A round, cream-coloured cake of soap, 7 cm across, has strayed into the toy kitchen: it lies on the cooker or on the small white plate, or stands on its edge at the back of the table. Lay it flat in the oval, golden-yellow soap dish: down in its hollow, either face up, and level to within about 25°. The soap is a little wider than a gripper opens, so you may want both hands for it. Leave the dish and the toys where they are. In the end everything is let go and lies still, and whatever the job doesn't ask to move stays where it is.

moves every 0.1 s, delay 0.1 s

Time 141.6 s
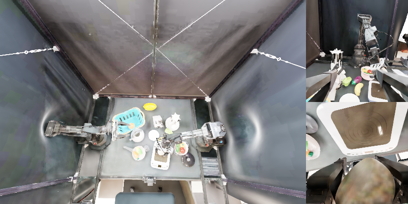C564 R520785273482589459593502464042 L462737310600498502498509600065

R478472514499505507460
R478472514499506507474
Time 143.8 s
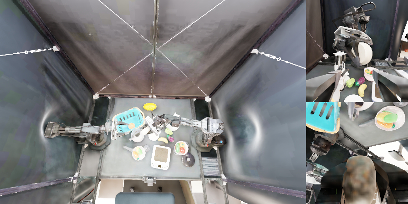C564 R487748312439575475564529429024 L460734313600497506494505600051

R488493537499511502490 L500478519507493500487
R487493544498513502490 L499475523508491501492
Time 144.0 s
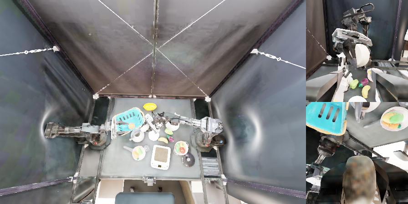C564 R486748315438575478560528426024 L460732315600497509491501600040

R490494534499510502490 L499480518506493500500
R493498534498510500490 L502488517506494503486
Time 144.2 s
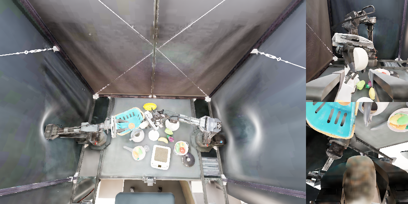C564 R484747323436575482555528421024 L460729318599498514486496599039

R494502537498511499490 L505492520506494506487
R494504544497513499490 L507494525507492509493
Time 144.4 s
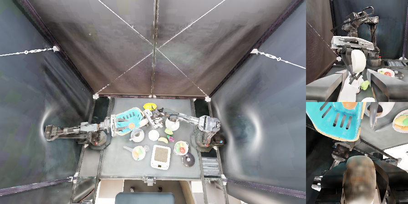C564 R483748327436575484551526418024 L460728321599500517483492598027

R495502535498510500490 L505496518505494506500
R498506532498510499490 L506500518504495507486
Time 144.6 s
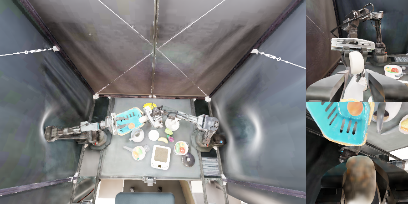C564 R483750334436576487546524414024 L461728324598505521480488597026

R499510534497511498490 L508503520504495510486
R500513540497513497490 L509505525505493512492
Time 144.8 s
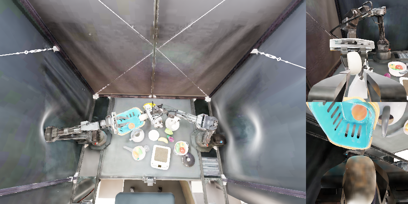C564 R483752336437577488543522412024 L462729326597508523478485597017

R500507534498510499490 L506501518504496508500
R502509532498509498490 L506503519502496508487
